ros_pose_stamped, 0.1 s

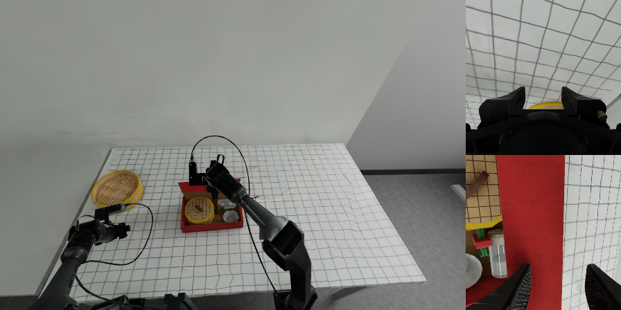R 399 -12 230, 52 11 -85, 85 3 53, 41. L 244 365 111, 35 10 -93, -26 96 0, 54. Camera -94 -61 910, 68 -4 -73, -4 -100 2
right_pose: {position: {x: 0.3991, y: -0.0123, z: 0.2302}, orientation: {x: 0.656, y: 0.701, z: 0.229, w: 0.159}}
right_gripper: {position: 0.0410}
left_pose: {position: {x: 0.2440, y: 0.3646, z: 0.1113}, orientation: {x: -0.130, y: 0.974, z: 0.026, w: 0.182}}
left_gripper: {position: 0.0543}

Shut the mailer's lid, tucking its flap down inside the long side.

right_pose: {position: {x: 0.3832, y: -0.0173, z: 0.1972}, orientation: {x: 0.665, y: 0.703, z: 0.183, w: 0.173}}
right_gripper: {position: 0.0354}
left_gripper: {position: 0.0545}
